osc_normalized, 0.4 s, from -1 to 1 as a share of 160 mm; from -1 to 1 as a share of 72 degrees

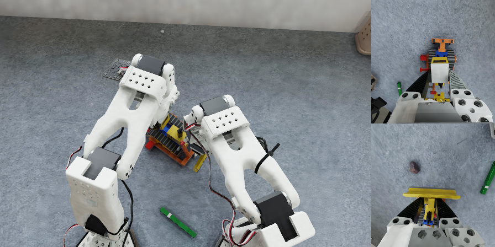R 164 -34 75, 3 1 -100, -87 49 -2, 9. L 221 37 87, -1 0 -100, 89 -46 -1, 25. Camera -2 0 553, 41 -1 -91, 3 -100 3

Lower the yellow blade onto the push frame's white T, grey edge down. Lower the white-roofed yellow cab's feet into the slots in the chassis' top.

[0.000, 0.000, 0.000, 0.000, 0.000, 0.000, 1.00, 0.008, -0.005, -0.055, 0.001, 0.003, -0.001, 1.00]
